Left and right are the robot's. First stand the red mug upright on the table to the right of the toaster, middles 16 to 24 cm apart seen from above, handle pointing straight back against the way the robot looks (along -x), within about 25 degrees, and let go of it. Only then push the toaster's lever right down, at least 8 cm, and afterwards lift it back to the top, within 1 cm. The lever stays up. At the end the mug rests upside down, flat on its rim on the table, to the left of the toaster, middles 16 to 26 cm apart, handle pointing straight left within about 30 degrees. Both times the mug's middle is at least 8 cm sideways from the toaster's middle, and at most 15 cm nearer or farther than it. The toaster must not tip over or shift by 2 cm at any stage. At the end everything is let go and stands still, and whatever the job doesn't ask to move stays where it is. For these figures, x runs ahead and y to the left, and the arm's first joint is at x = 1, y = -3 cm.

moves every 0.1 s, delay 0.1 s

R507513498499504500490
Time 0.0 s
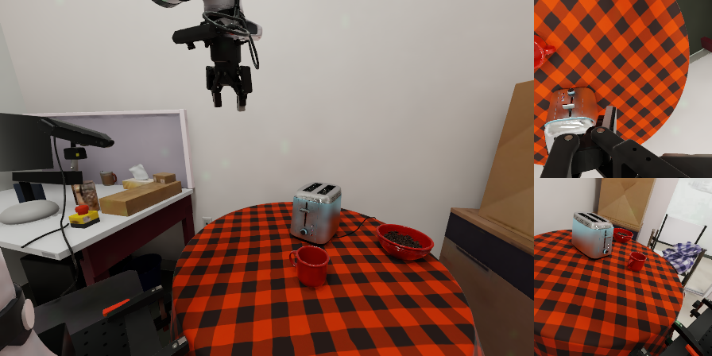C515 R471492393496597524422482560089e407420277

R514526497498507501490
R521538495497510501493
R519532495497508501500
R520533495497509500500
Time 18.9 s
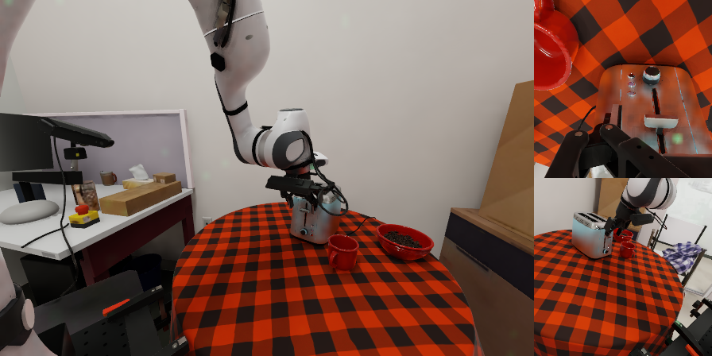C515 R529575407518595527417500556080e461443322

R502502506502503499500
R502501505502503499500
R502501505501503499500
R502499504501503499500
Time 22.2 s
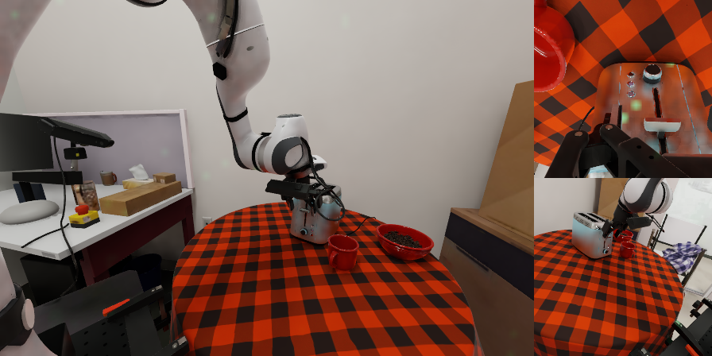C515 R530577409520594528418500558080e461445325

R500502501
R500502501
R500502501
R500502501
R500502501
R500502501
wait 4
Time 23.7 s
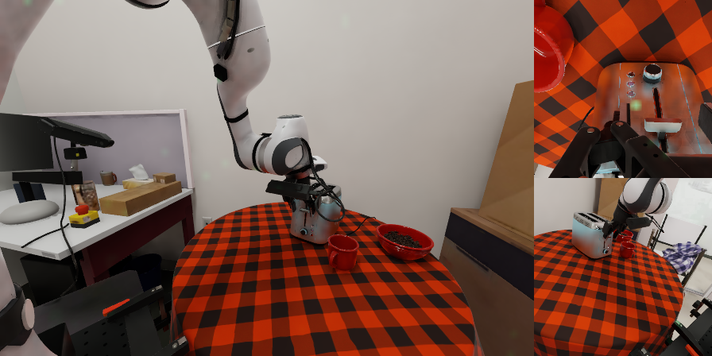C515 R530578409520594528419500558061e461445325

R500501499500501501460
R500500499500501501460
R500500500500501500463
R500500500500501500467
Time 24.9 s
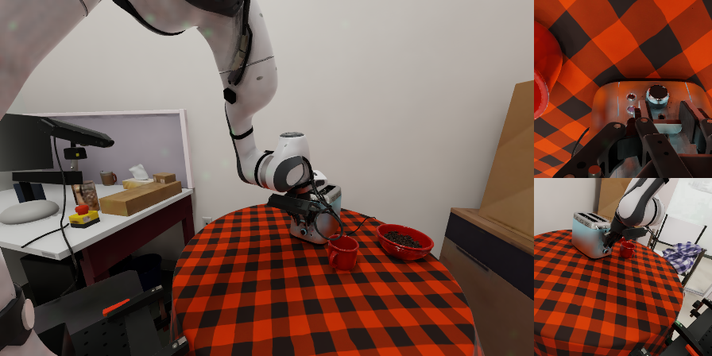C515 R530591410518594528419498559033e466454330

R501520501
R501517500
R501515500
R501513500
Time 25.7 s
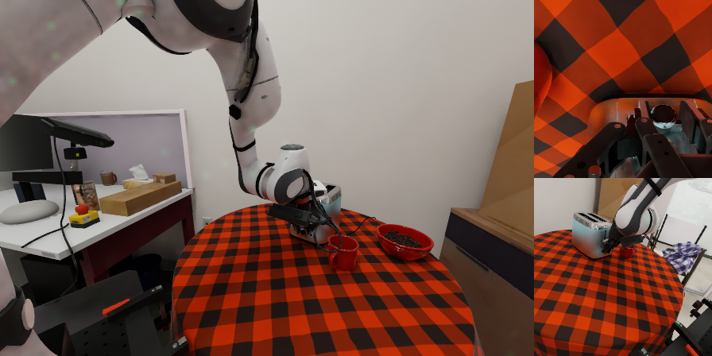C515 R531599411518594528419498559033e469459332

R501504499
R501504499
R501504499
R501504499
R501504499
R501504499
R500482497
R499460496
R498438494
R496420492
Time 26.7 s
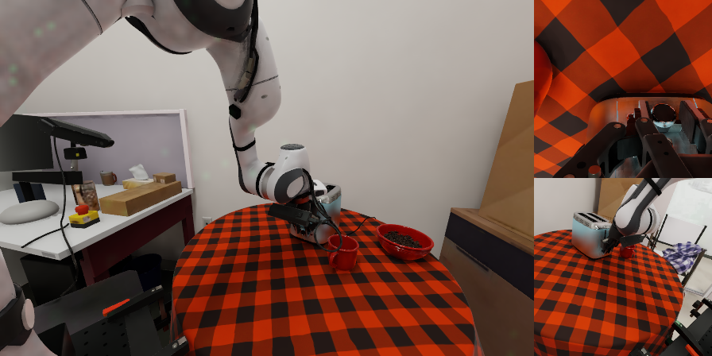C515 R531597411518594528419498559033e468458332

R495432492
R494453491
R494475491
R494489492
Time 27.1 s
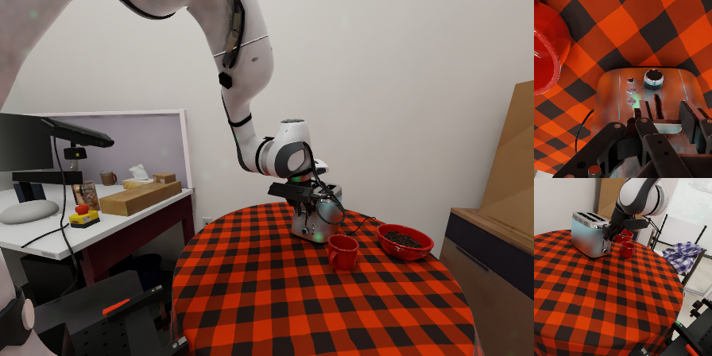C515 R531579411519594527419500559033e462448327

R494495493
R495496493
R495497494
R497497495
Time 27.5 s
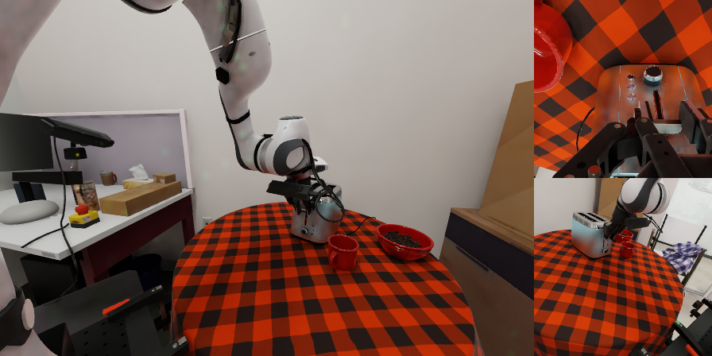C515 R531578410520594528419500559033e462446326

R498498497
hold
hold
hold
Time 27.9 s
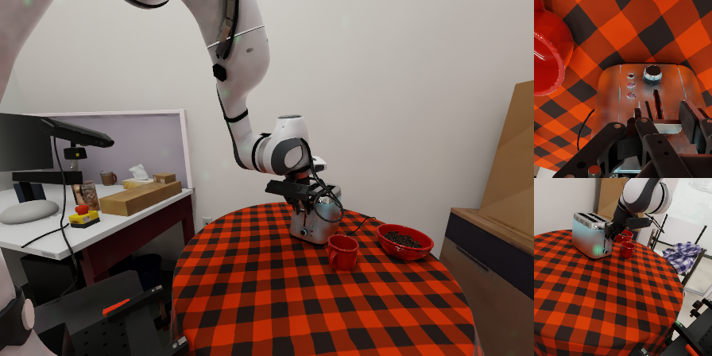C515 R530578409520594528419500559033e461445325

hold
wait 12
R501500501500500500533
R501500501500500500533
R491487486497497501533
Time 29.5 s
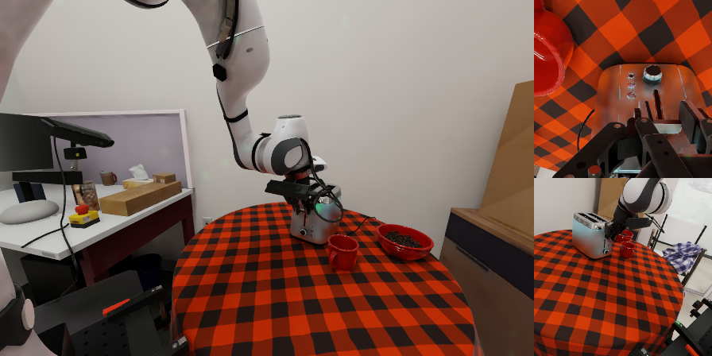C515 R530578409520594528419500559041e460444325

R481475471495494501525
R487476467489488503516
R497479468485483504507
R512488475483480505500
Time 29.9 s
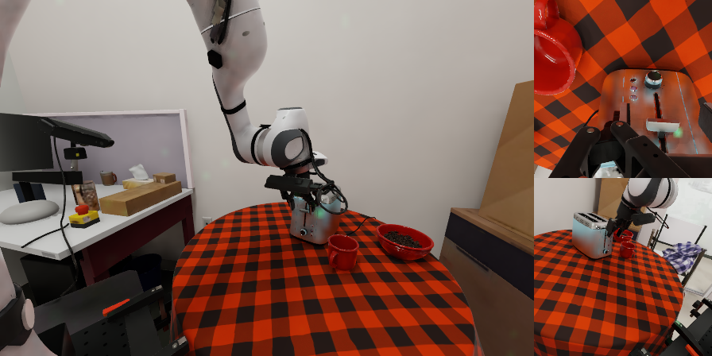C515 R528572402516596521415503553066e459441321

R522496484483479505500
R530503492483479505500
R534508497483478506500
R537514500483478506500
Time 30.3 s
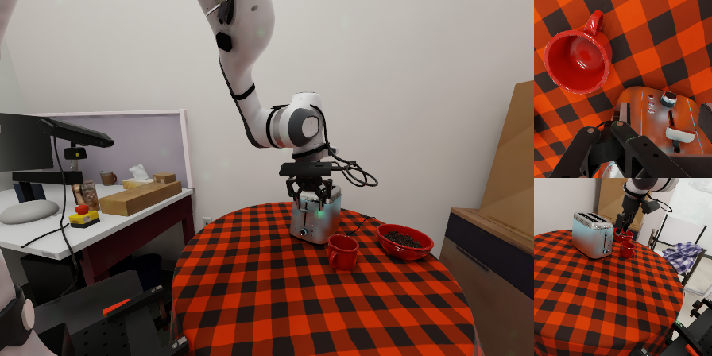C515 R534568396510599508407507537066e460441319

R540518502483478506500
R542522501482478506500
R542525501482478506500
R542529501482478506500
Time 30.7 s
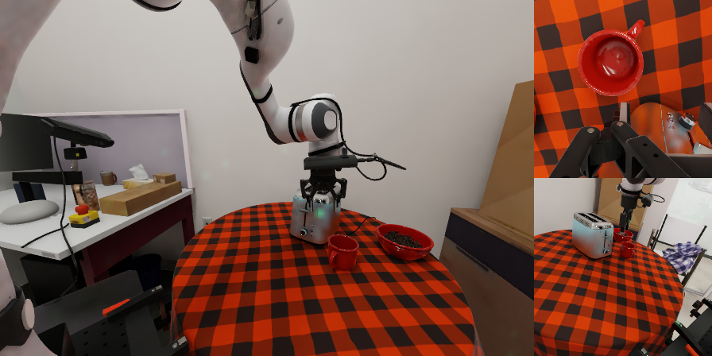C515 R544569392505599491402507516066e466449324

R541532501482478506500
R538534502483478506500
R534534503485480505500
R529531504487483505500
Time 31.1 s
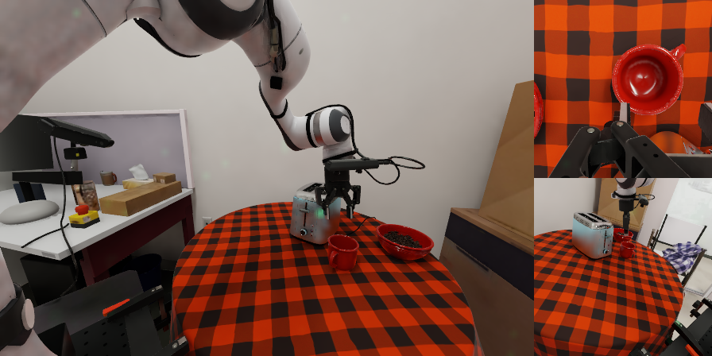C515 R557576388503596472400502494066e474465330

R523528505490486504500
R518524506492488503500
R514521506493489503500
R510518506494490503500
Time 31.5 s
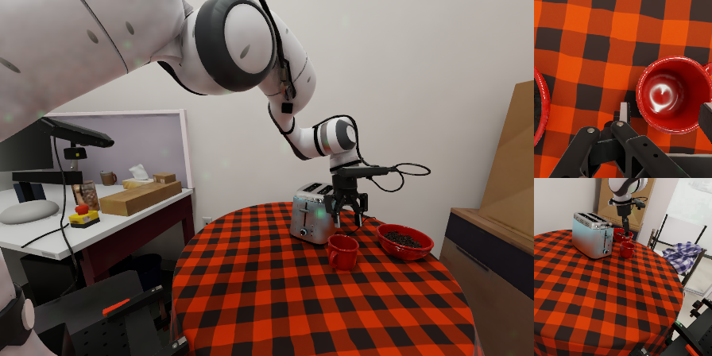C515 R563581387504593465401498485066e477477335

R508517507495491502500
R506516507495492502500
R505516506495492502500
R505516506495492502500
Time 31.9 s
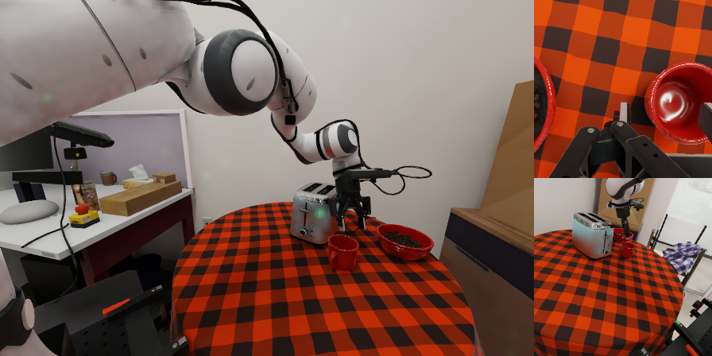C515 R566583386504592460402496480066e478485337

R503515506496493502500
R501513507498494502500
R498511508498495502500
R497509507499495502500
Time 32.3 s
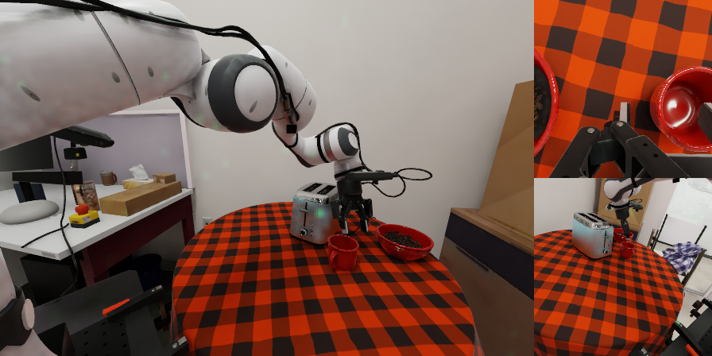C515 R568585386505591458403495477066e478491338

R496508507499496501500
R495509507499496501500
R495508506499497501500
R496506505
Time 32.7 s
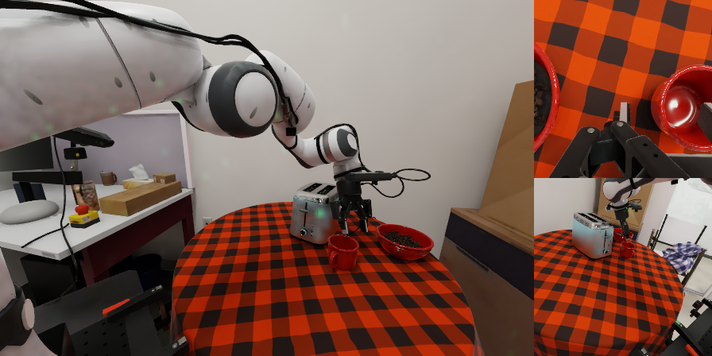C515 R567586387506590457404494474066e478493339

R498503502
hold
hold
hold
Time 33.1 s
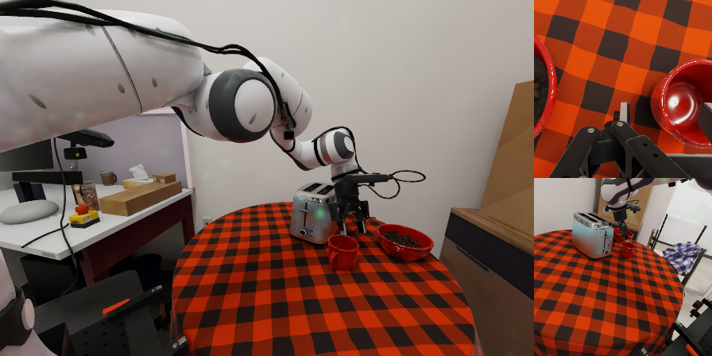C515 R567587388507590457404494473066e477495340

hold
hold
hold
hold
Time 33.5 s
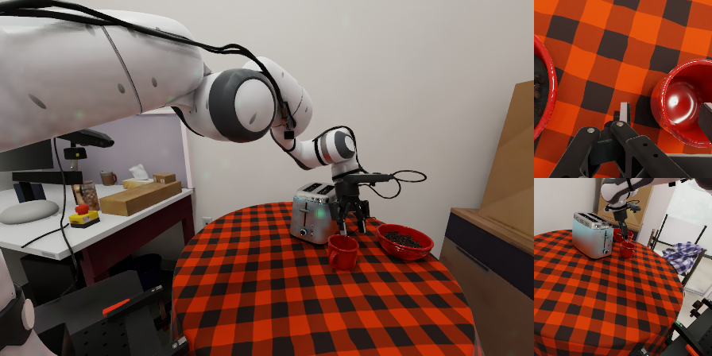C515 R567587388506590457404494473066e477495339

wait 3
R498500501
R498513494500501501460
R498527487500502501460
R499530485500503500460
R501526489501502499460
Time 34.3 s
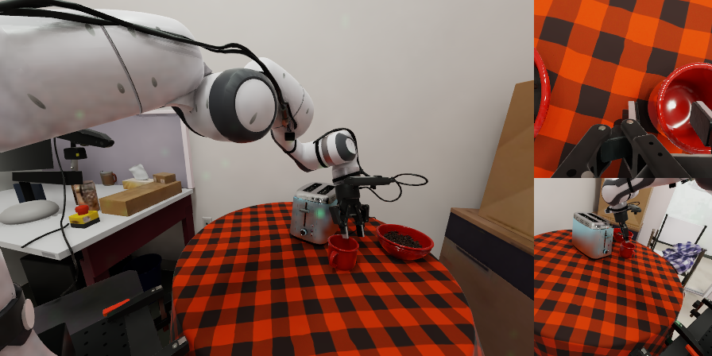C515 R566590385504590457404492474048e478495339

R502518494501502498460
R502509499501501498467
R502505502501501498476
R502503503501501497486
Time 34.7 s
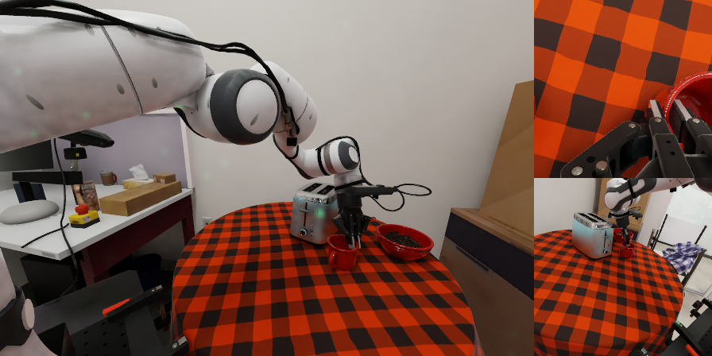C515 R566594382503590456404491475012e479496338

R502503503501501497489
R502503503501501497489
R502503503501501497489
R502483503503505494490
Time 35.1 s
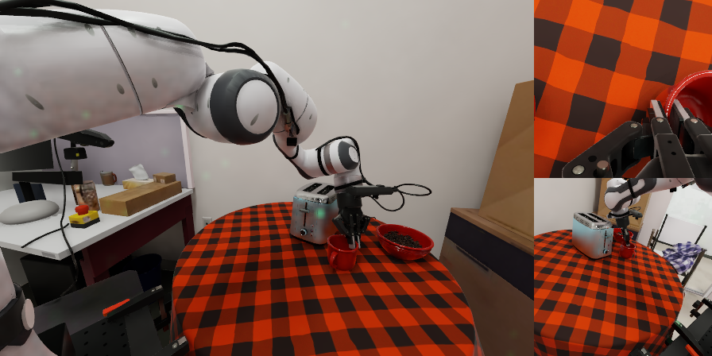C515 R566595382503590457404491475011e479494338

R502463503505508491490
R496458498507513488490
R489458490508516487490
R478467482508518487490
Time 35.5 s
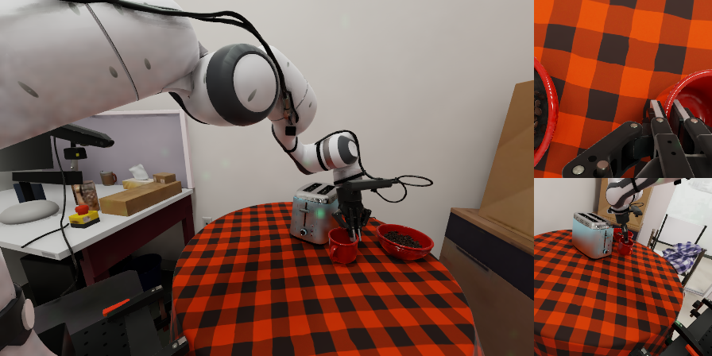C515 R568589386509592463401503484011e478486337

R469477476509519487490
R463483473509519487490
R460486471508519486490
R458486471508518485490
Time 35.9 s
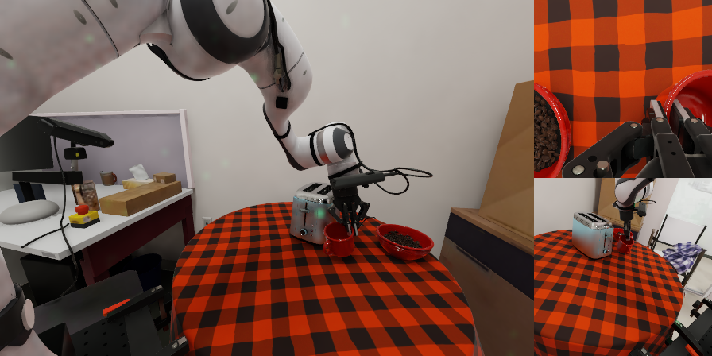C515 R564584384516595472402518505011e473467333

R458485473508518484490
R458485476508518484490
R459485478508518484490
R460486481508518484490
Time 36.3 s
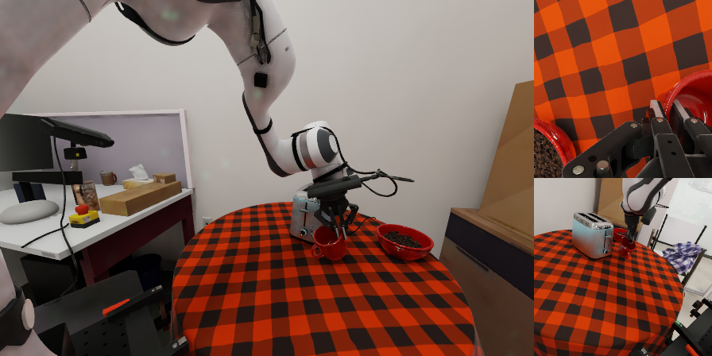C515 R553584378525594477409531528011e465453330

R461487484509518483490
R463488488509517483490
R464488491509517483490
R465489494509518484490
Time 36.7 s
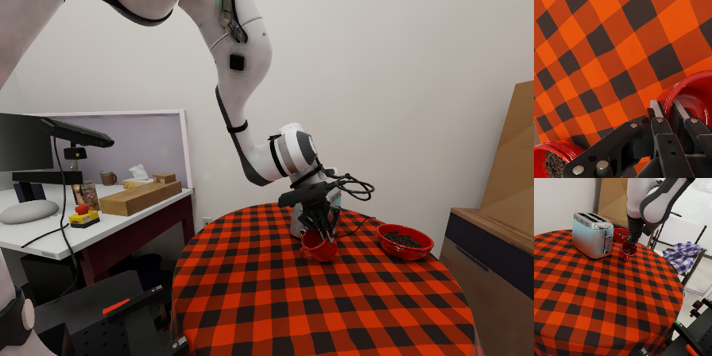C515 R540584374538590481425542551011e454445331

R466489496510518483490
R468489499510518483490
R469489500510517482490
R471489503509517482490
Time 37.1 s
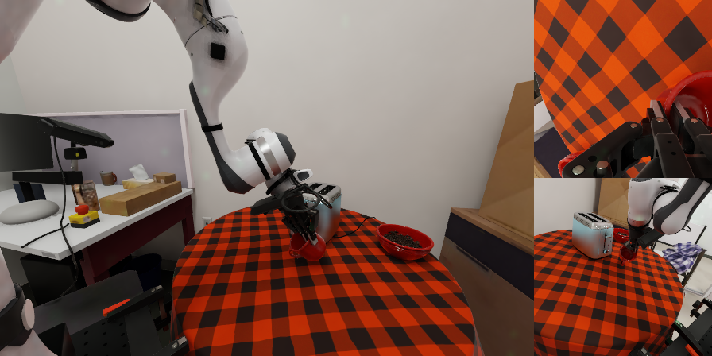C515 R529584373547586482442546568011e445441334

R473490505509517482490
R475490507509518482490
R478489508508518481490
R480489510508518480490
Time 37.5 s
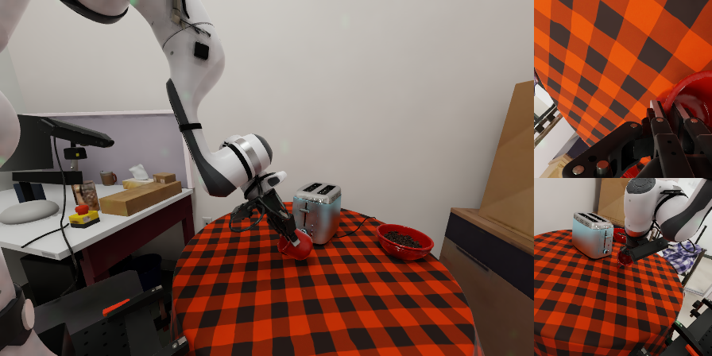C515 R516585374555581481464544582011e435440337

R482489512508517479490
R484491514508517478490
R486492516508517478490
R488494520507517478490
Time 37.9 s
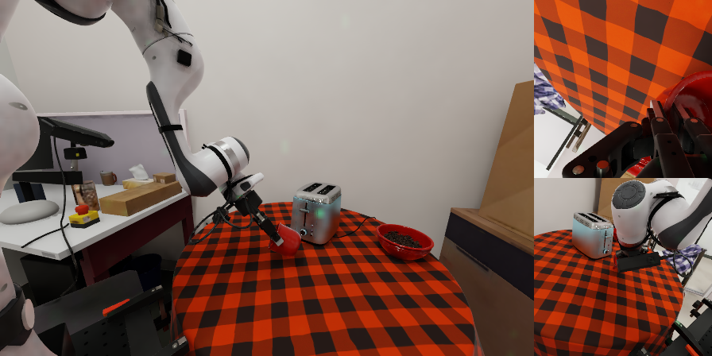C515 R506585376563574477489538592011e426441340

R488495523507518478490
R488497528508518479490
R488498533508518478490
R488500534508518478490
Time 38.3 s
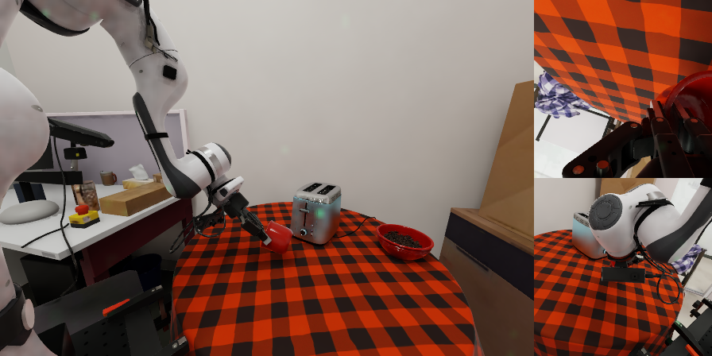C515 R497586380570565469517527595011e417445346

R488502535508518478490
R490507534508518479490
R491510532508518479490
R497516526505513483490
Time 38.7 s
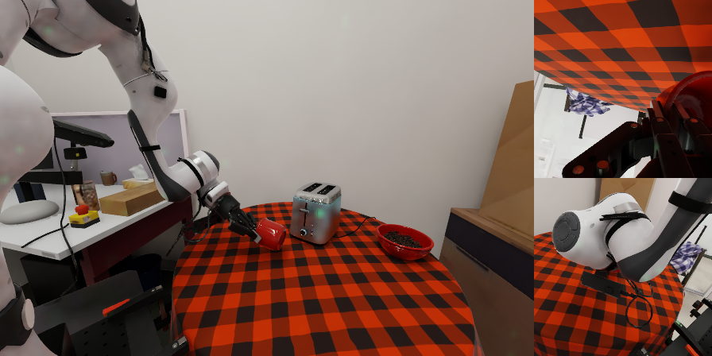C515 R491589386573556461540512591011e411453353

R502518520502508487490
R506518516500505490490
R507514513499503492490
R506510513499502493490
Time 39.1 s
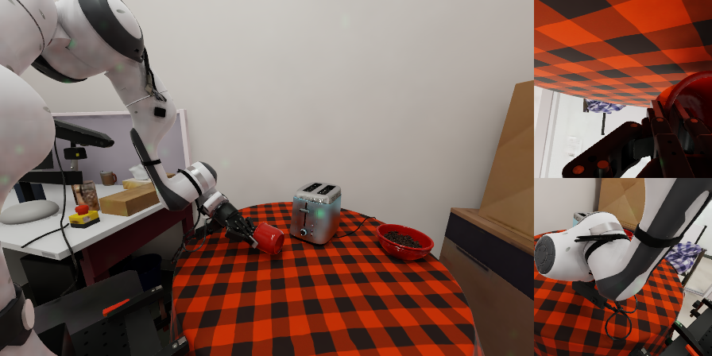C515 R490596388574552457548505588011e408462358

R504507513499502494490
R503505512499502495490
R503505512498502496490
R503505512498501496490e492520508
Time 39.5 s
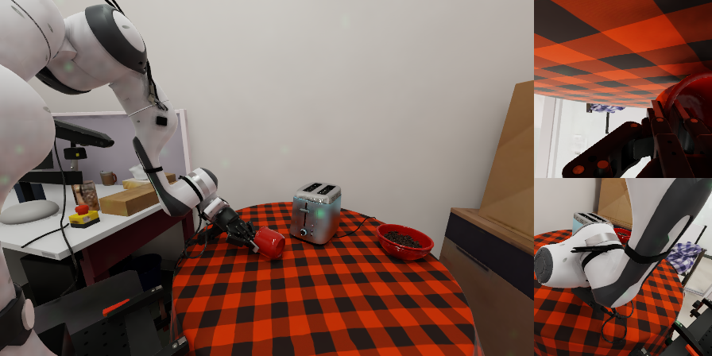C515 R490599388574551456549503587011e407466360

R503504511498501496490e492520507
R504501511498500496490
R504500511498499496490
R504499511498499497490
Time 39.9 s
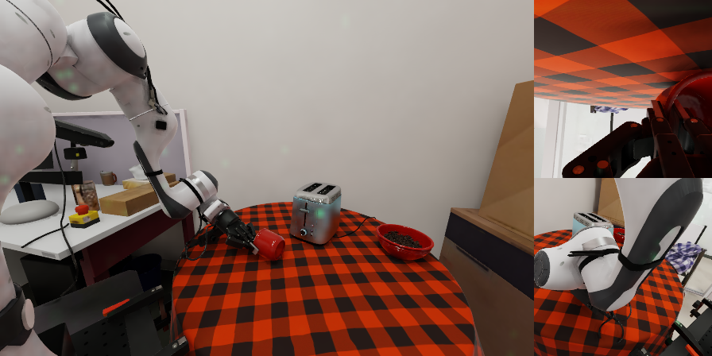C515 R490601388574550455551502586011e406468361

R504499511497499497490
R504499511497499497490
R504499511497499497490
R503499510497498498490
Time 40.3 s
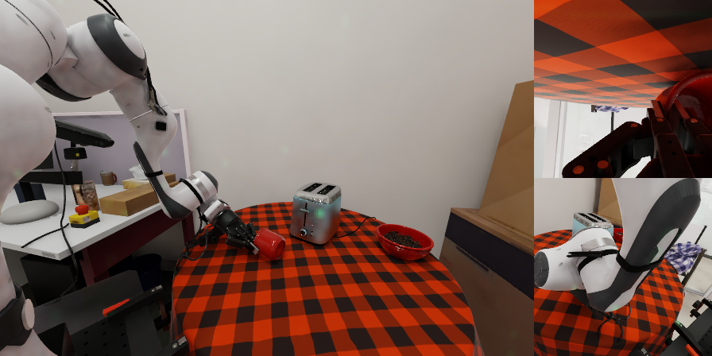C515 R490601388574549454552501586011e406469361

R502499508498498499490
R501500505
R500500503
hold
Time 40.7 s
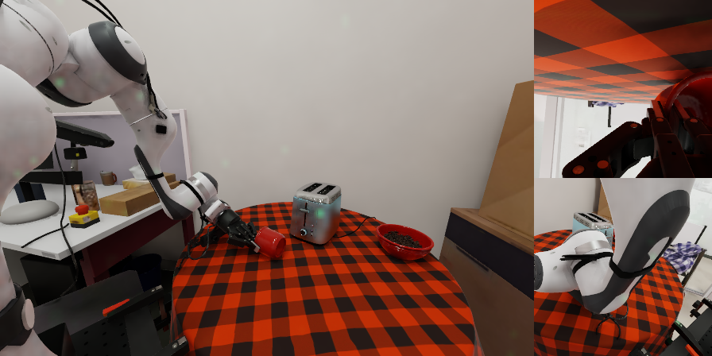C515 R491600391576547455551501586011e405471362

hold
hold
hold
R499500500500500501540
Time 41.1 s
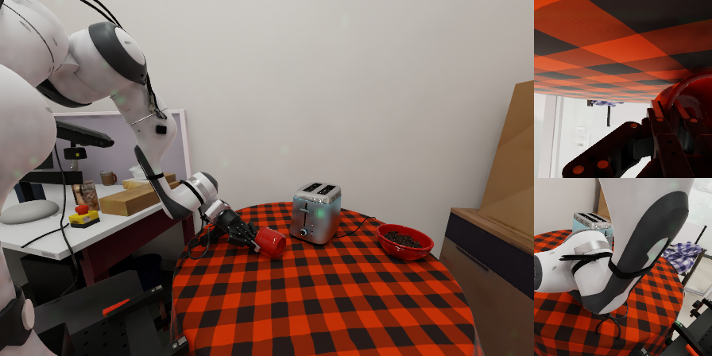C515 R491600391576546455550502586011e405472362

R499500500500500501540
R499500500500500501540
R499500499501501500540
R488493506502501502540
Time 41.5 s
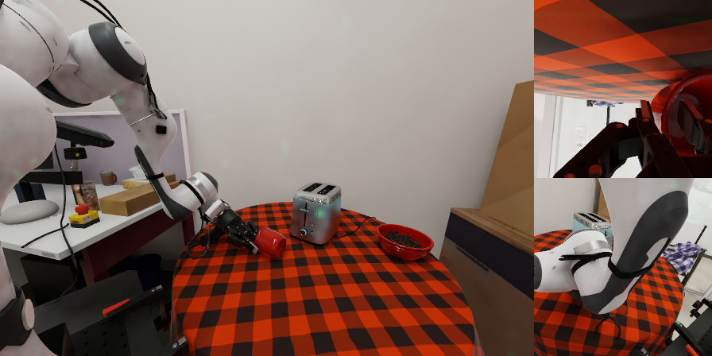C515 R491600391576547455550502586035e405471362

R477486512503501504540
R466479518504500506540
R469475517507500512531
R476474511510501517522
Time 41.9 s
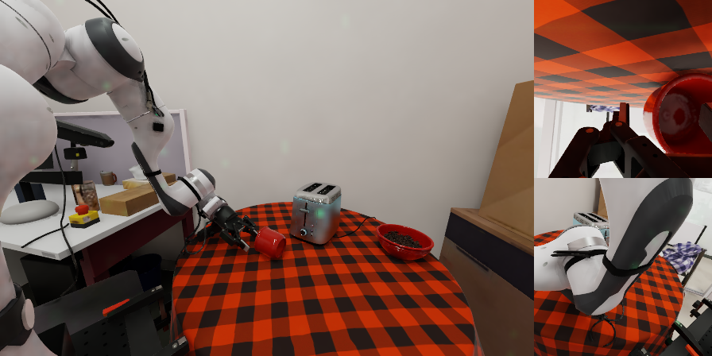C515 R485598397574552457549501587076e405467360

R490476502512502521513e525445472
R500478495514502524500e534444469
R508480490514502525500
R511481488515502525500
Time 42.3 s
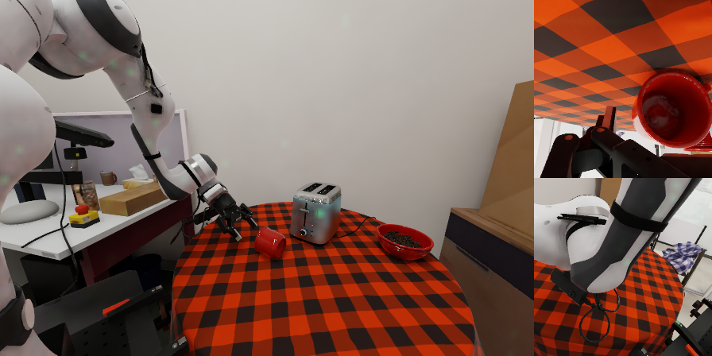C515 R483594401563568464550500587089e409458355

R510482488515502524500
R508483489515501524500
R506484490515501524500
R505484491515500525500
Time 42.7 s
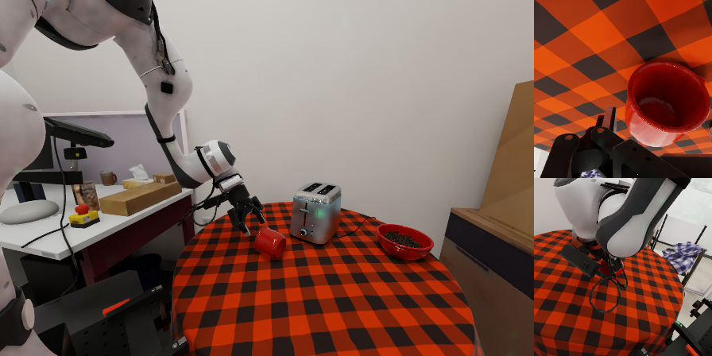C515 R490590400545586475551499586089e422447348

R506484492515500524500
R507483492515500524500
R508484492515500523500
R508485493515500523500
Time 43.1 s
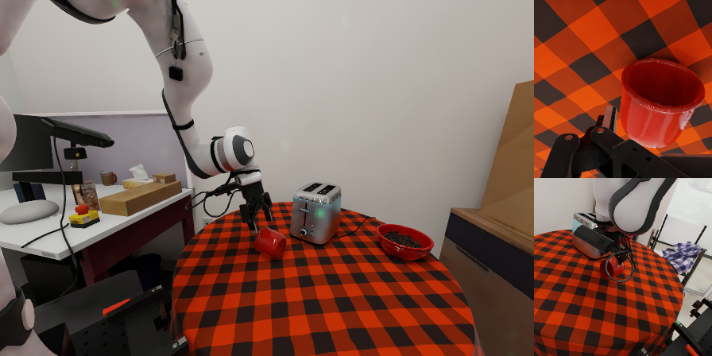C515 R495588399522597489552498585089e435442339

R508488492515500522500
R508490492515500522500
R509492492514499522500
R509493493514499522500
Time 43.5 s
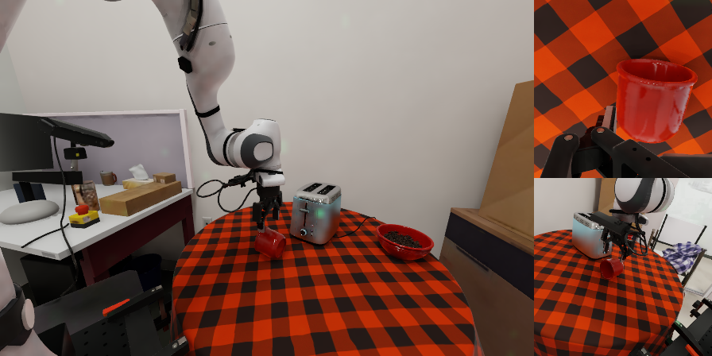C515 R500585397496600507553496585089e449440328

R509495494514499523500
R509497496514500523500
R510502497514500523500
R511505497514500524500
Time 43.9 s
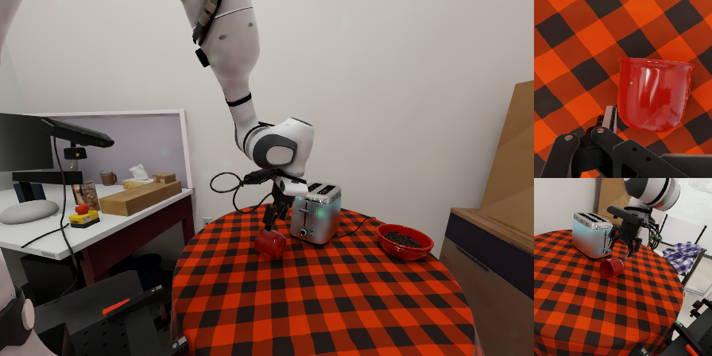C515 R504584394477595519554496584089e458441321

R511508497514499524500
R512509497515500524500
R512510498514500523500
R510510499513500521500
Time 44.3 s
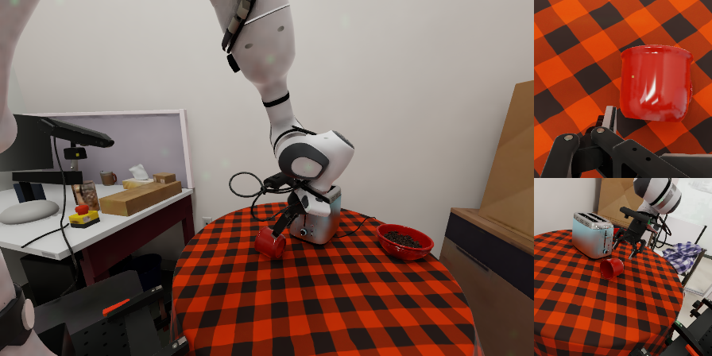C515 R508585390457584532555496584089e469447315

R508508501511500519500
R506507502509500516500
R504505503508500513500
R503504502507500512500
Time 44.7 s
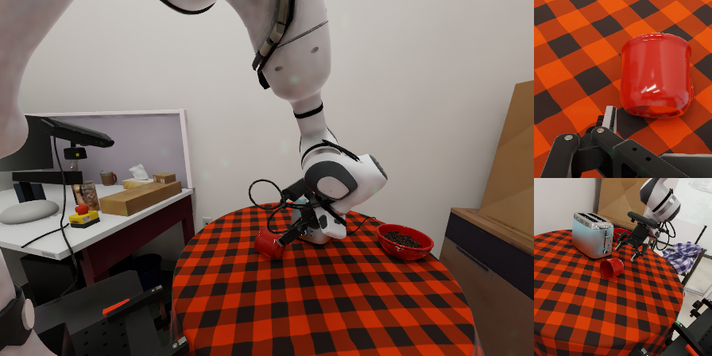C515 R511589388444572541555496583089e479456311

R503503501506500512500
R503502499506500512500
R503501499504500510500
R501500500503501507500
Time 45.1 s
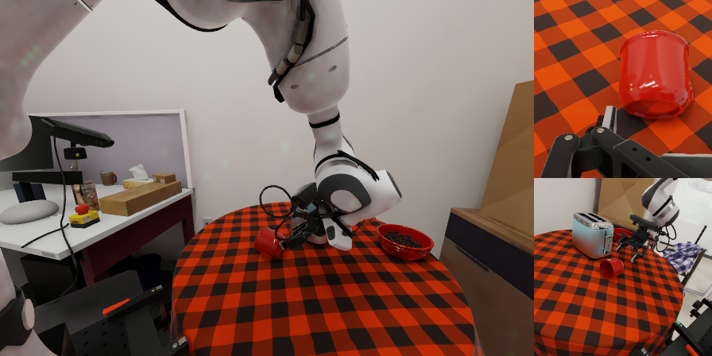C515 R512590388438564545555496583089e483462310

R499498501502500505500
R497497502501500504500
R496496502500500503500
R496496501500500503500
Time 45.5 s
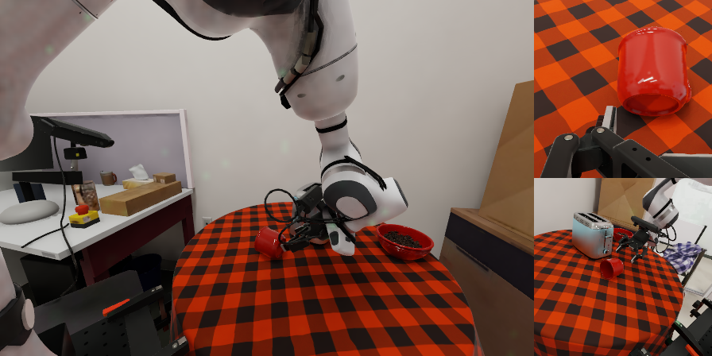C515 R513591388436562546556495583089e485465309

R497497500499500503500
R499498499
hold
hold
